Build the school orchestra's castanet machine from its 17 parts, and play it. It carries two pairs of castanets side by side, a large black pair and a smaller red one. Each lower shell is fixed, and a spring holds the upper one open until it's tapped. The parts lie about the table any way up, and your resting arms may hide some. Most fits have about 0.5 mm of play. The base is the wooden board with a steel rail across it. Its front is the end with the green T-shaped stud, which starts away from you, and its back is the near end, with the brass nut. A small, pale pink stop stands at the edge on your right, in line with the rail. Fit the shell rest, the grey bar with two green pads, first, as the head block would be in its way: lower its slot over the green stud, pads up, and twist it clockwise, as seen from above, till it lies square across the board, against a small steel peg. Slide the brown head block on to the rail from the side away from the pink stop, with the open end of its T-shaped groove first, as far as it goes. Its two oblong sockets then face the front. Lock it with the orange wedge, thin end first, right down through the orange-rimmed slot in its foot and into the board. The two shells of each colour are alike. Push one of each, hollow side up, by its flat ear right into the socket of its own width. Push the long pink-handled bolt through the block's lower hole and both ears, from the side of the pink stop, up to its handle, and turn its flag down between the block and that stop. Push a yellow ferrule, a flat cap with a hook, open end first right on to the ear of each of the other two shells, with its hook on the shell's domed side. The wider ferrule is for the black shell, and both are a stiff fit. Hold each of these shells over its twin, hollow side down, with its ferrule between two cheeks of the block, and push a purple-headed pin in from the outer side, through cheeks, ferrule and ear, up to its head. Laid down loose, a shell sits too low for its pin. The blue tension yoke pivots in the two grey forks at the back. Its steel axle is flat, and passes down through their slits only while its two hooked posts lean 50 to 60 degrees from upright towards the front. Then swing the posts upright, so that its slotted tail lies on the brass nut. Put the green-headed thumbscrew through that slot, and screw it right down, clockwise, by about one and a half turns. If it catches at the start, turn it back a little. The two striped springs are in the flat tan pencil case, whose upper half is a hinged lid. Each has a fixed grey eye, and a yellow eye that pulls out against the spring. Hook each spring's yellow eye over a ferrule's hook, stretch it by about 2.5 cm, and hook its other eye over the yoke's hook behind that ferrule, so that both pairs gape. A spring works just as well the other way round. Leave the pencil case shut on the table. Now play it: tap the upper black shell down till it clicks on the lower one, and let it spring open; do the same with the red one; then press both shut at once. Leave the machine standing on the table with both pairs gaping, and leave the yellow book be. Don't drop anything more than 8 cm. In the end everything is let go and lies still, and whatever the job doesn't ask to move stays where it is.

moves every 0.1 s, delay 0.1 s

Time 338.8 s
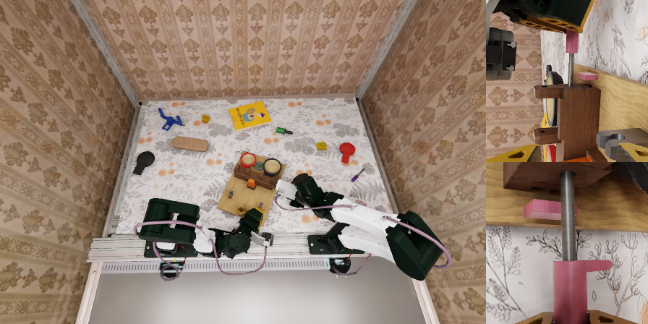C560 R540730349471577557533453582014 L511717319563525574494596472034

R492499507504500498500
R493499507504500498500
R495499506503500499500
R496499504
R496499504
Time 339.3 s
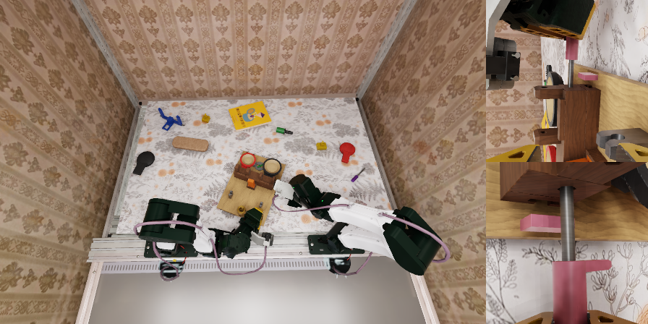C560 R539730350471576559533450580014 L511717319563525574494596472034

R496499504
R496499504
R497499504
R497499504
R497498504
R497499504
R497499504
R497499504
R497498504
R497498504
R495498504
R493499505
R490499506
R487497507500500500500
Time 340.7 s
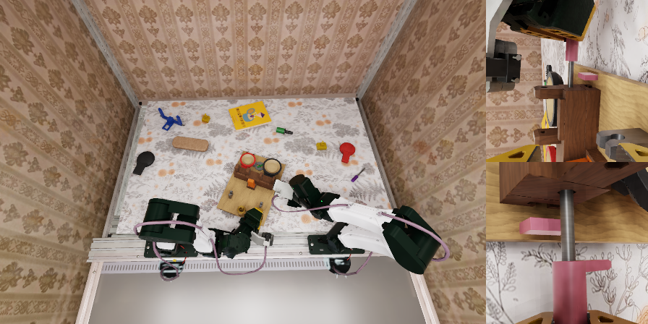C560 R538730350472575560532449580014 L511717319563525574494596472034

R484496507
R485497506
R490499503
R491499503
R490500503
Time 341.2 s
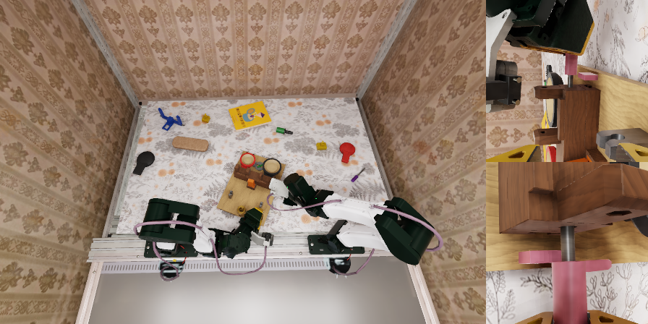C560 R535730352473575560532449580014 L511717319563525574494596472034

R489499503
R489499503
R491500503
R492500502
R493500502
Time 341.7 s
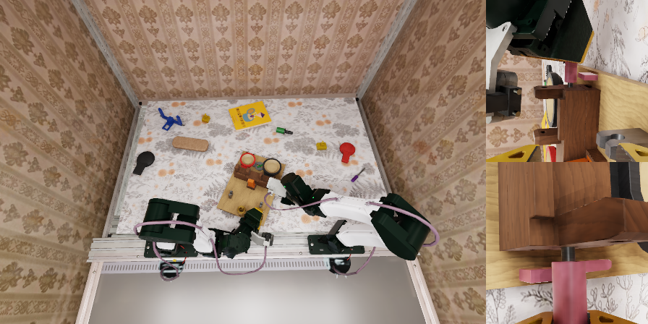C560 R533730353473575560532449579014 L511717319563525574494596472034

R494500502
R494500501
R495500501
R495500501
R495500501
R494500501
R494500501
R495500501
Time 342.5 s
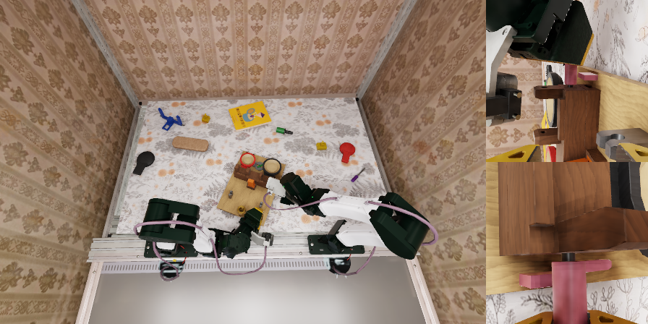C560 R532730353473575560532449579014 L511717319563525574494596472034

R496500500
R497500500
R497500500
R497500500
R497500500
R497500500
R497500500
R497500500
R497500500
R498500500
R498500500
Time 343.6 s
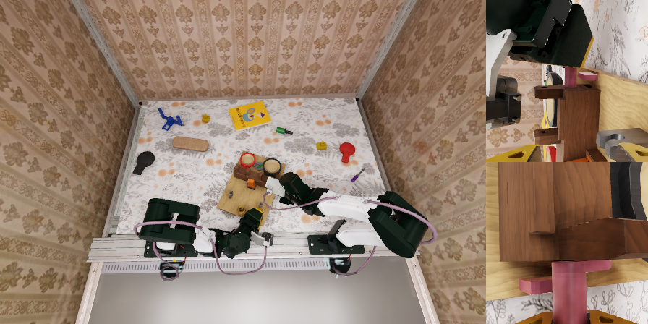C560 R532730353473575560532449580014 L511717319563525574494596472034

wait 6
R499500500497500502500
R499500499494500503500
R500500499489500504500
R500500498484499506500
R499501497482499507500
R499501497481499508500
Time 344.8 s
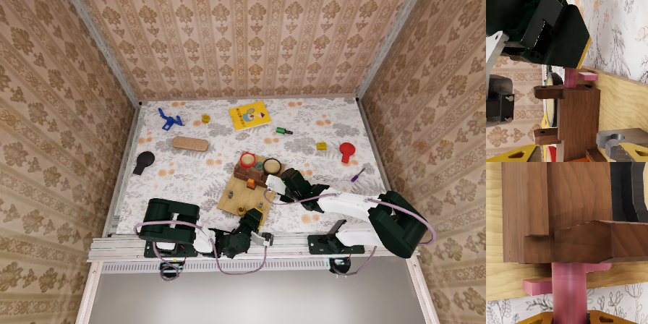C560 R532730353470580552534458584014 L511717319563525574494596472034

R499501497481499508500
R498500497481499508500
R499500497482499508500
R499500497482499508500
R498500497483499508500
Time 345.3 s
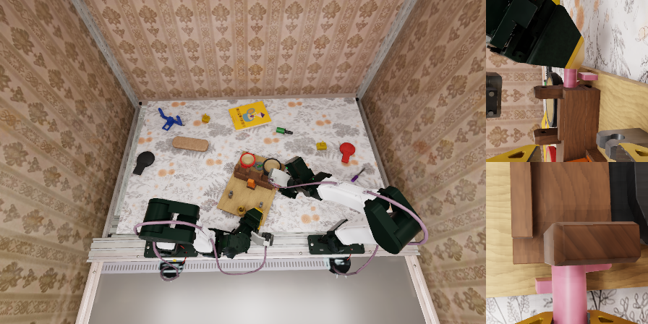C560 R531730352462587532537483591014 L511717319563525574494596472034

R498500497483499508500
R498500497483499508500
R498499497482499508500
R498499497482499508500
R499499497483499508500
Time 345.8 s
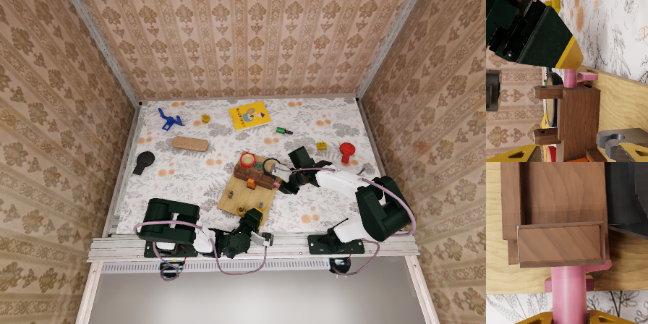C560 R531730352454588511538508592014 L511717319563525574494596472034

R499499498483499508500
R499499498483499508500
R499498498483499508500
R499498498484500508500
R499498498484500508500
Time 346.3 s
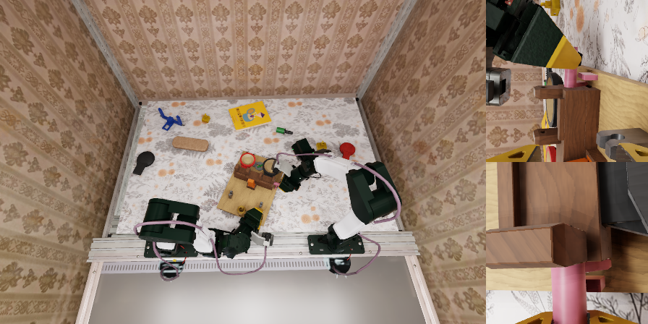C560 R531730351446584490536533587014 L511717319563525574494596472034

R499498498484500508500
R499498498483500508500
R499497498483500508500
R499497498482500509500
R499497498483501509500
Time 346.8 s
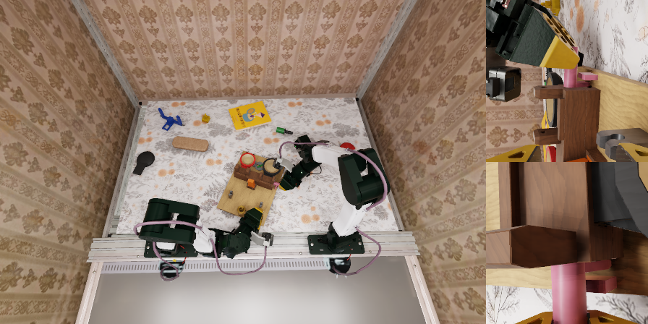C560 R531730351439574473532555577014 L511717319563525574494596472034

R499497499485501508500
R499497499488501506500
R499497499492501504500
R499497500496501503500
R499498501498501503500
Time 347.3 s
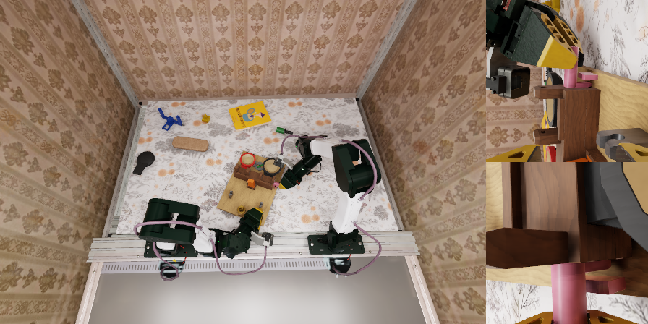C560 R531729350435566462528567568014 L511717319563525574494596472034

R499498501498501503500
R499498501498501502500
R499498501
R499498501
R499498501
R499498501
R499498501
R499498501
R499498501
R499498501
R499498501498501502526
R499498501498501502526
R500498500499500502514
R501497499
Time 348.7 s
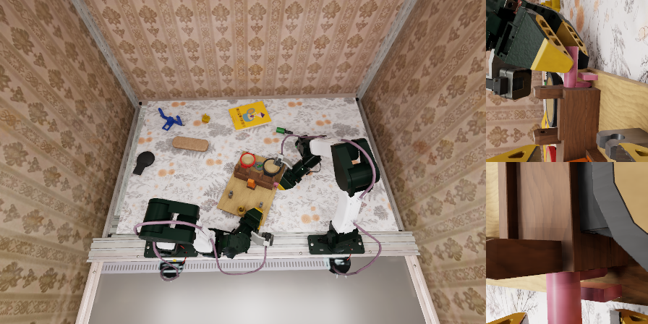C560 R530730351433564462528568568039 L511717319563525574494596472034

R502497498
R502497498
R503497497
R503497497
R503497497
R503497497
R503497497
R503497497
R502497497
R502498496
R502498495
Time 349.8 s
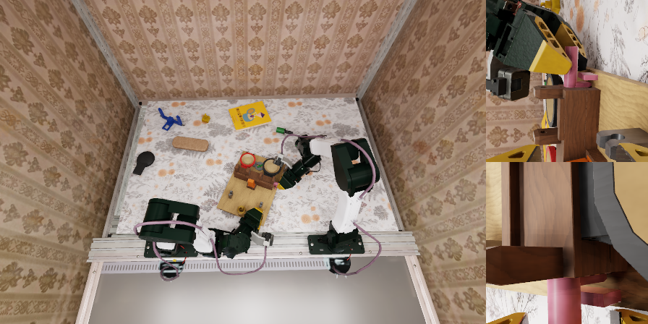C560 R529729351433564463527568568039 L511717319563525574494596472034

R502499495
R501499495
R501499496
R501499496
R503497497 L496496503499498501540
R504496497 L491491506499497502540
R509492499 L481483511497494503538
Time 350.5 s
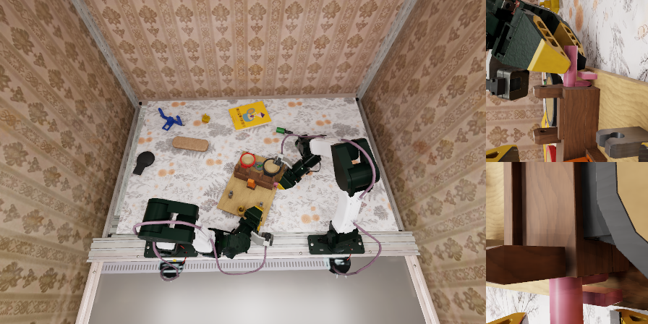C560 R529729351433564463526568568039 L511717319562526574494596472064

R514488502 L473479515496492504519
R515487502 L471486517496491507510
R518487502498501498500 L466493519495490510500
R521488500498501496500 L463498519494490513500
R524486501499501495500 L460492521493489513500
